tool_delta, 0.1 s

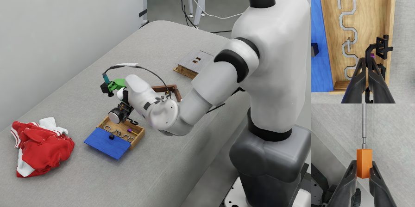R 233 892 1115, -60 80 -7, -25 -10 96, 12. L -90 839 941, -23 95 21, 52 -6 85, 4. Camera 895, 0 64 77, 100 -1 0

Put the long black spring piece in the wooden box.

R500500500500500500488 L502498499501500499496
